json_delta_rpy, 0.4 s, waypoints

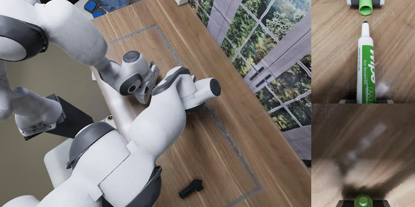R 611 -2 17, -30 36 -88, -76 -65 0, 15. L 530 93 15, 19 -23 -96, -76 -65 0, 17. Camera 379 -216 855, 14 27 -95, 87 -48 0

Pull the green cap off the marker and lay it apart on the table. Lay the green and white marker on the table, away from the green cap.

{"right": {"position": {"x": 7.8, "y": -38.8, "z": 20.2}, "rotation": {"roll": 0.1, "pitch": 0.1, "yaw": 0.0}, "grip": 0.09}, "left": {"position": {"x": 14.8, "y": 34.7, "z": 22.5}, "rotation": {"roll": 0.0, "pitch": 0.1, "yaw": 0.1}, "grip": 0.12}}
